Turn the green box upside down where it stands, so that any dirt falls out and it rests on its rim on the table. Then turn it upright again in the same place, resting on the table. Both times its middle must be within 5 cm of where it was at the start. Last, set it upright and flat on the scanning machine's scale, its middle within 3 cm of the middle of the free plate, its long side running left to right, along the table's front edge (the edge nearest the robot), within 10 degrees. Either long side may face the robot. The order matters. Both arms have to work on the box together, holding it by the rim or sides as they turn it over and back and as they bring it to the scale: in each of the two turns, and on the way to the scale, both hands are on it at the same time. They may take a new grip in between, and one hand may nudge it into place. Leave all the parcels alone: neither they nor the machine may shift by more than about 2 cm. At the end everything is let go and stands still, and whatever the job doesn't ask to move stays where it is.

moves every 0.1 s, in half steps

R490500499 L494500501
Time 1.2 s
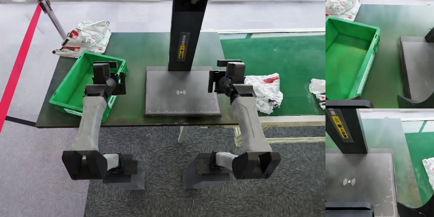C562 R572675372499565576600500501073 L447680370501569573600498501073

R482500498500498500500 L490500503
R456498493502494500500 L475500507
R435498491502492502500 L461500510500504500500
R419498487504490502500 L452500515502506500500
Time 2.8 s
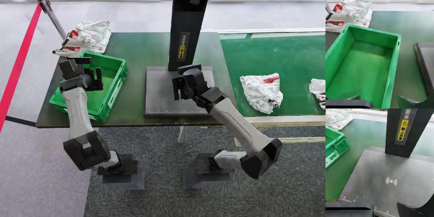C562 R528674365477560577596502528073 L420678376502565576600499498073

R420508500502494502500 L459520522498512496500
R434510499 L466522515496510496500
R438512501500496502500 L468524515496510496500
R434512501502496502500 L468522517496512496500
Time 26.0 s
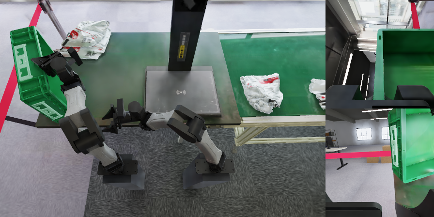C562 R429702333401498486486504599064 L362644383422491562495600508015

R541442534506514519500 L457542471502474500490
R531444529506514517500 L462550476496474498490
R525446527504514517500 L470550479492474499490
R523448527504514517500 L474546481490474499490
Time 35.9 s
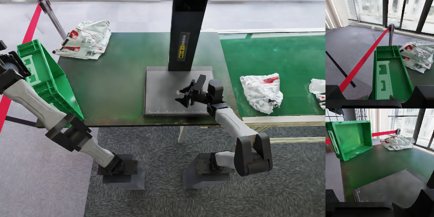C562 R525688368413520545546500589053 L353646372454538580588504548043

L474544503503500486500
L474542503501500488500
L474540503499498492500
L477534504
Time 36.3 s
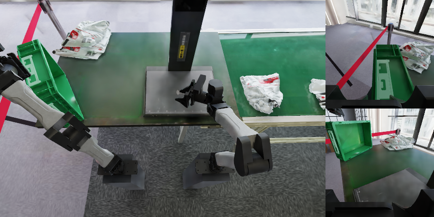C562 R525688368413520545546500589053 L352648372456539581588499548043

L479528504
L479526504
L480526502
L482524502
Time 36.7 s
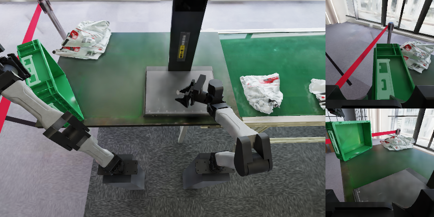C562 R525688369413520545546500589053 L351649372457540581588498548043

L486516501
L492510501
L496506502
L498506500
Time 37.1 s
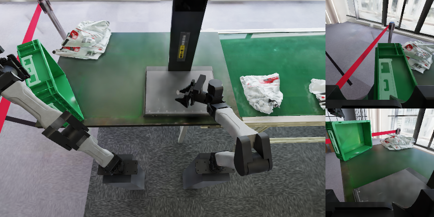C562 R525689369413520545546501589053 L349651372456540581588498548043

L498504500
hold
hold
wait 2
L500508496500498502490
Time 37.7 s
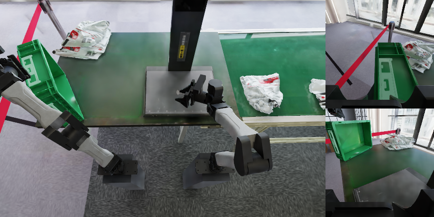C562 R525689369413520545546501589053 L349652372456540581588498548039

L501518494500498502490
L503524492
L505510490502496504500
L505484490505498511500
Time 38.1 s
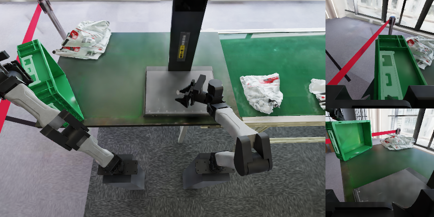C562 R525689369413520545546501589053 L349660372458543580587496548034

L505484490505496511500
L505490490503496508500
L507496491501496506500
L507496491
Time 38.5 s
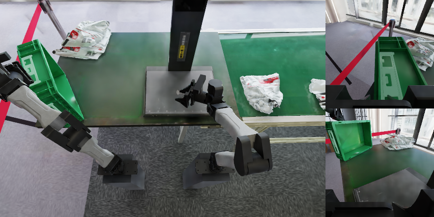C562 R525689369413520545546501589053 L349660372456539581588498548033

L507502491
L507508491
L507508489
L507510489
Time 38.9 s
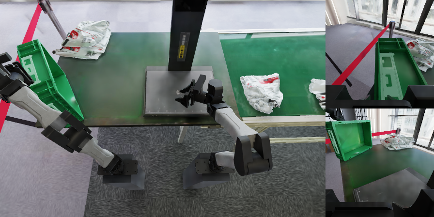C562 R525689369413520545546501589053 L349660373456538581588499548033

L507516489
L507514489
L509514489496496498500
L509516489494496495500
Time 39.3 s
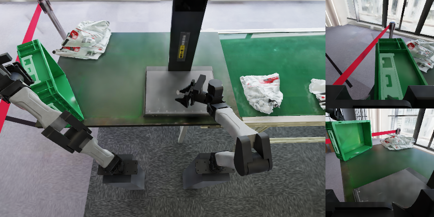C562 R525689369413520545546501589053 L348660373455536582588500548033

L509516489494496495500
L509514489494496495500
L509514489494496495500
L509516489494498495500
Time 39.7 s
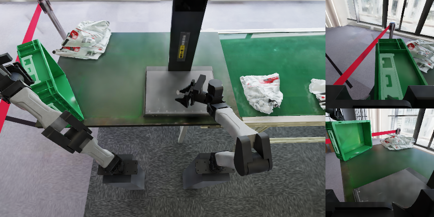C562 R525689369413520545546501589053 L348660373455536582588500548033

L509514489495498493500
L509514489495498493500
L509514491495498493500
L509514491495498493500
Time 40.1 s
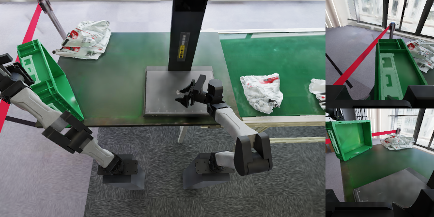C562 R525689369413520545546501589053 L349660372455536582587500549033

L509514493495498493500
L507514493495500493500
L507514495495500493500
L507514495496500496500
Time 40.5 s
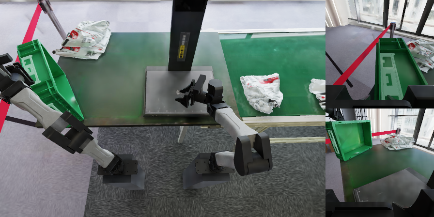C562 R525689369413520545546501589053 L349660372454536581587500549033

L506514497496500496500
L506512497496500496500
L504514498
L502512498
L502512498
L502510500
L502510500
L502510500
L502510500
L502510500
L500510500
L500510500
L500510500
L502510500
L502508500
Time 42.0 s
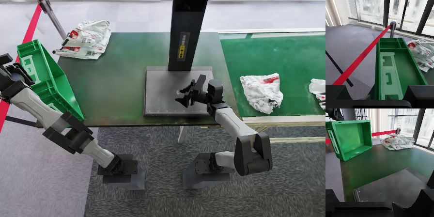C562 R525689369413520545546501589053 L349660372454537581587500549033

L502510500498500498467
L500510500498500498467
L498510498498500498481
L494512499
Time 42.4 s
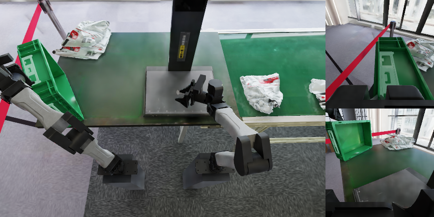C562 R525689369413520545546501589053 L350660371454537581587499549003

L494510501
L494510501
L507504509498502502497
L518500518495502508497
L541500531492504515497
L564500543490504521497
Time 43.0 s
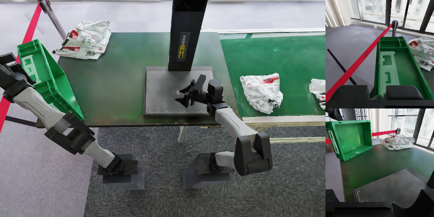C562 R525689369413520545546501589053 L351659372450537578585507552003

L577500552492508519497
L592504560488510521498
L594514560484508522498
L581520553484506518498
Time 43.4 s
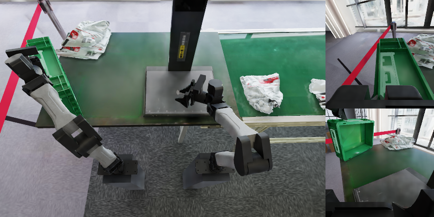C562 R525689369413520545546501589053 L363656379445533577584525549002

L579526553482504520498
L577532550480500520498
L566534545480500518498
L568538545478498520498
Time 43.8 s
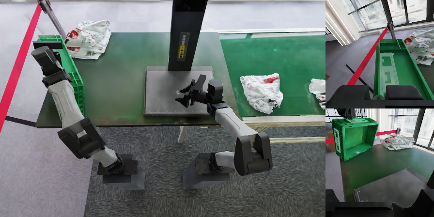C562 R525689369413520545546501589053 L375655386441531575579540546003

L566542543477496524498
L556542538478496522498
L556546536477494524498
L555546536477492528497
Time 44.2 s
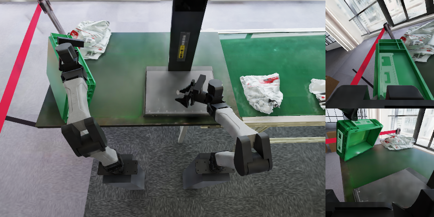C562 R525689369413520545546501589053 L388657393439528574574554540003

L543544529479490526497
L545544529477488530497
L545540529479486532497
L541534527481484530497
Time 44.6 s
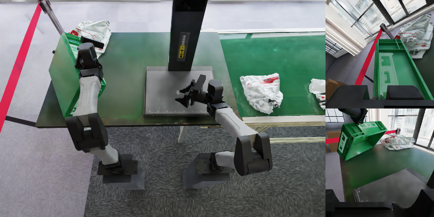C562 R525689369413520545546501589053 L400662399436526572565568533004

L542534525482482532497
L546530525484482535497
L548526525486482537496
L546528525492480537496
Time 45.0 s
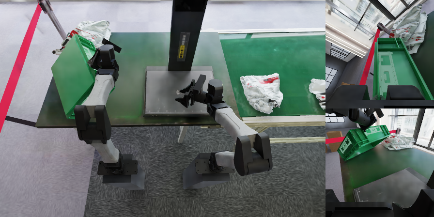C562 R525689369413520545546501589053 L412669404432524569553581524004

L542528525496480538496
L543522527504482537496
L518496522515482528496
L513488526524482525496
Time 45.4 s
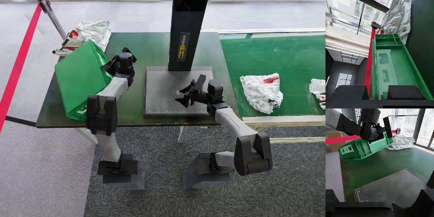C562 R525689369413520545546501589053 L423681407428523566537593508005

L513484530529484525496
L522492535531484527496
L515480530536486520496
L513480530536488518496
